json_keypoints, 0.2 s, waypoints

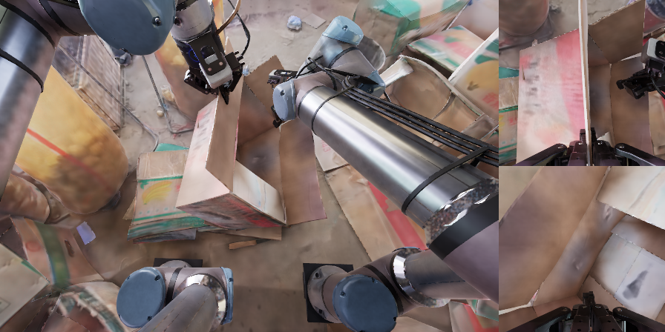R 504 -70 387, -10 39 -92, -49 78 39, 0. L 435 78 570, 0 -19 -98, -3 -98 19, 5. Camera 82 0 945, 42 3 -91, 3 -100 -1
{"right": {"points": [515.5, -117.3, 496.7, 508.5, -78.4, 383.0, 498.6, -62.6, 390.8]}, "left": {"points": [434.7, 100.2, 687.5, 434.3, 65.3, 572.1, 435.1, 89.9, 567.3]}}

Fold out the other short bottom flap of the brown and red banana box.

{"right": {"points": [509.7, -107.3, 489.0, 489.2, -67.0, 377.4, 478.7, -52.6, 386.3]}, "left": {"points": [434.6, 100.2, 687.5, 434.5, 67.7, 571.6, 435.1, 87.4, 567.8]}}
